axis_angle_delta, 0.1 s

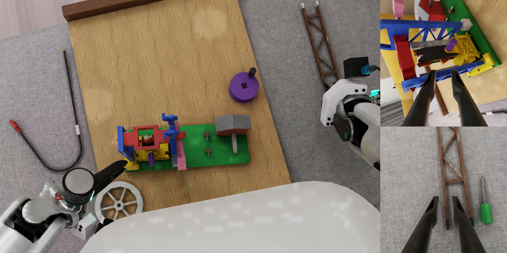R 335 -293 33, 64 -6 -76, -11 -99 -2, 15. L 249 116 124, 44 -75 -50, -32 38 -87, 18. Camera 163 17 781, 19 -4 -98, -20 -98 0

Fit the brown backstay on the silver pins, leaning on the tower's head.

right position: 0.5 -0.2 -0.3; rotation: -0.01 0.56 -0.83 1.8; gripper: 1.6
left position: -0.1 0.5 0.3; rotation: -0.61 0.58 0.54 5.3; gripper: 1.8
